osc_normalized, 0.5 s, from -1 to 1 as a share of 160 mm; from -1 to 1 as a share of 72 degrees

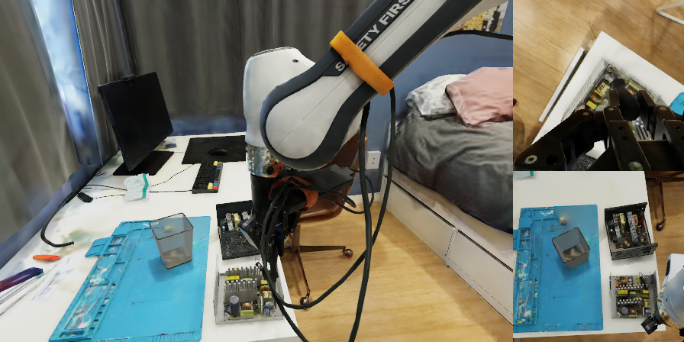R 381 250 181, -3 0 -100, -22 97 0, 20. Camera -1 456 535, 83 -38 -40, -43 -90 -2

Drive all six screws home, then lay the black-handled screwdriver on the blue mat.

[0.002, 0.003, -0.052, 0.006, 0.002, -0.040, 0.99]
